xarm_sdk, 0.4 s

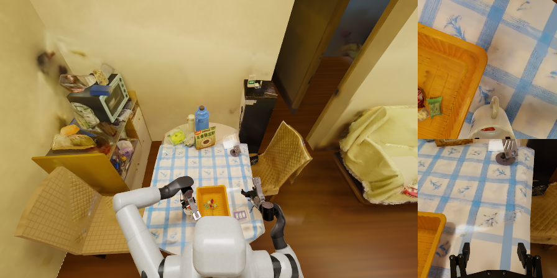R 454 -246 166, 79 16 -59, 18 -98 -2, 71. L 387 149 98, -1 0 -100, -45 89 1, 39. Camera -78 46 1254, 68 -3 -74, -3 -100 1
right.set_servo_cartesian([454.3, -245.5, 166.2, -177.9, -53.5, 8.6])
right.set_gripper_position(850)
left.set_servo_cartesian([387.1, 149.3, 98.4, 179.5, -0.5, -153.0])
left.set_gripper_position(475)

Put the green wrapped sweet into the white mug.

right.set_servo_cartesian([454.3, -245.6, 166.2, -178.1, -53.5, 8.8])
left.set_servo_cartesian([393.3, 130.1, 128.8, 181.0, -1.4, -137.2])
left.set_gripper_position(527)
